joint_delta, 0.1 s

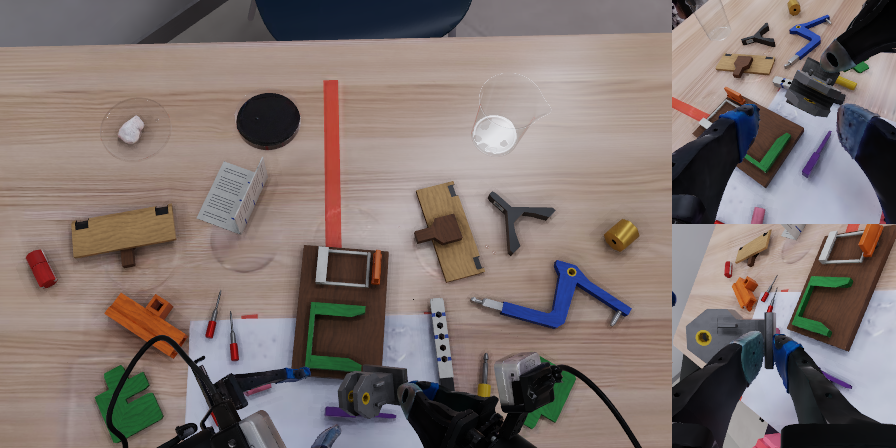R joints -32 35 -16 102 57 21 -10, 195 -69 137, 63 68 -38, 30 -67 -68, 6. L joints 0 -57 62 110 -18 2 -11, 182 16 175, 47 -82 -33, -88 -45 -14, 49. Camera 125 2 814, 33 -1 -94, -3 -100 0

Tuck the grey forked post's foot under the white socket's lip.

R513419477473510483534494 L552501493494446548450489
